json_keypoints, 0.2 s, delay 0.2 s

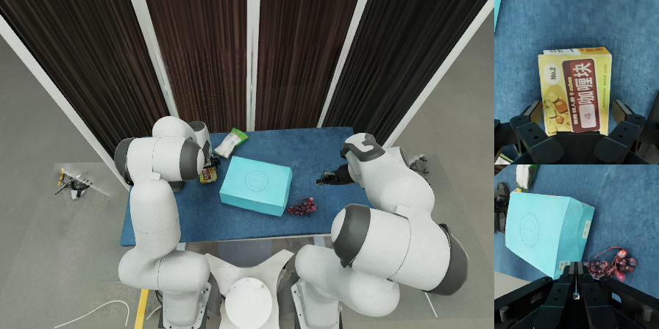R 374 -273 208, 15 59 -79, 4 -80 -60, 1. L 536 230 19, -1 0 -100, -20 98 0, 85. Camera -149 8 1164, 53 2 -85, 2 -100 0
{"right": {"points": [356.5, -344.1, 302.5, 373.9, -264.2, 214.1, 374.8, -281.4, 201.3]}, "left": {"points": [536.8, 229.2, 138.9, 525.3, 280.8, 19.2, 546.2, 178.3, 18.7]}}

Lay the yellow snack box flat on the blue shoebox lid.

{"right": {"points": [354.6, -347.3, 307.0, 368.8, -266.8, 218.6, 369.2, -282.7, 206.5]}, "left": {"points": [540.8, 228.8, 134.9, 529.5, 280.0, 15.0, 550.7, 177.4, 14.9]}}
